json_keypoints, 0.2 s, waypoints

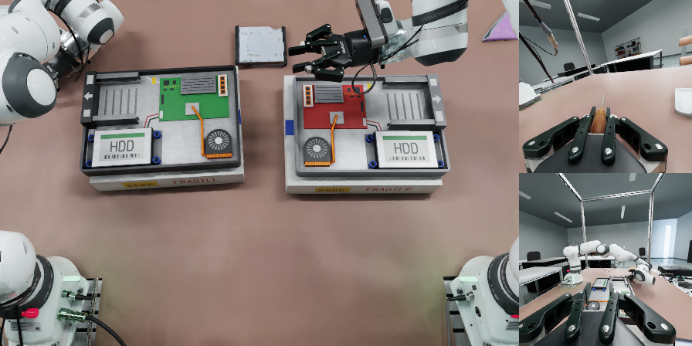R 446 -56 301, -17 98 -5, 99 17 -1, 39. L 519 682 33, -68 70 -22, 74 64 -23, 24. Camera -95 19 1042, 35 0 -94, 0 -100 0
{"right": {"points": [466.7, -173.7, 306.3, 416.8, -60.7, 300.8, 475.4, -50.5, 300.5]}, "left": {"points": [600.4, 598.4, 59.9, 535.3, 696.4, 27.8, 503.1, 668.6, 38.1]}}

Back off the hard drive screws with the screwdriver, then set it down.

{"right": {"points": [466.7, -173.7, 306.4, 416.7, -60.7, 300.9, 475.7, -50.5, 300.6]}, "left": {"points": [605.8, 584.9, 59.6, 536.1, 679.4, 32.7, 520.8, 667.1, 36.9]}}
